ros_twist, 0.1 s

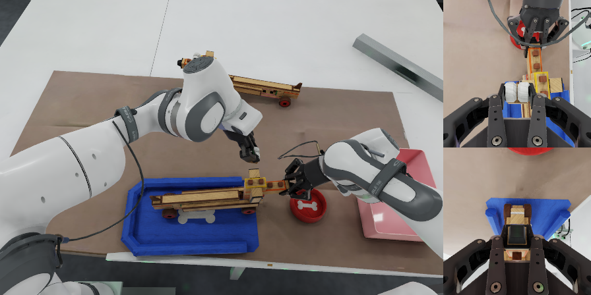R 361 -191 137, -8 59 -80, -99 -13 0, 32. L 414 -87 254, -10 -45 -89, -99 -4 13, 38. Camera 0 -1 975, 51 1 -86, 6 -100 2

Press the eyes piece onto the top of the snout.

right_twist: {linear: {x: 0.000, y: 0.000, z: 0.000}, angular: {x: 0.00, y: 0.00, z: 0.00}}
right_gripper: {position: 0.000}
left_twist: {linear: {x: -0.013, y: -0.034, z: -0.013}, angular: {x: -0.09, y: 0.04, z: 0.06}}
left_gripper: {position: 0.000}
